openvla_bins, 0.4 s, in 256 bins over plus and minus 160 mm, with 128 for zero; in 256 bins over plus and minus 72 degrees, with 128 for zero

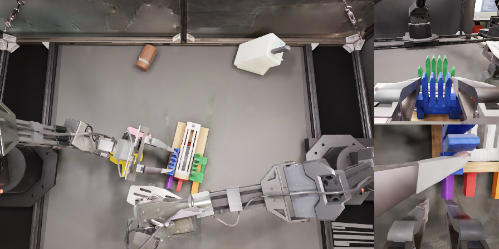R -74 199 720, 2 14 99, 97 25 -6, 20. L -46 100 671, 96 25 9, -23 95 -18, 44. Camera 769, 2 -18 -98

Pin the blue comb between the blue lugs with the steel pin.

123 138 101 128 128 128 131 132 130 128 130 121 129 0
